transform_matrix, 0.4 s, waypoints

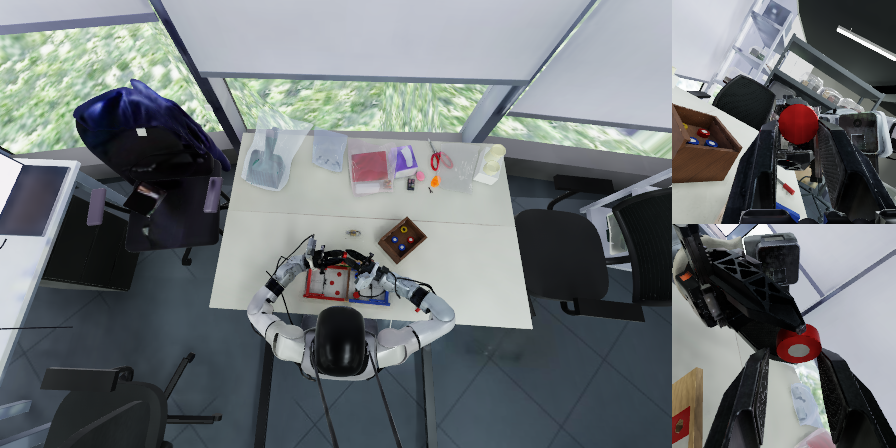R 281 -11 191, 46 88 9, 47 -33 82, 30. L 275 3 195, 13 -92 37, -86 8 51, 25. Camera 70 26 1122, 32 0 -95, 5 -100 1
right matrix: -0.751 0.474 0.460 0.281 0.334 -0.328 0.884 -0.011 0.570 0.817 0.087 0.191; gripper: 0.030
left matrix: 0.496 -0.858 0.132 0.275 0.386 0.082 -0.919 0.003 0.778 0.507 0.372 0.195; gripper: 0.025

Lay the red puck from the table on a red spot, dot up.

right matrix: -0.757 0.472 0.452 0.277 0.332 -0.318 0.888 -0.014 0.563 0.822 0.084 0.192; gripper: 0.045
left matrix: 0.500 -0.856 0.131 0.275 0.388 0.087 -0.918 0.003 0.774 0.509 0.376 0.196; gripper: 0.000
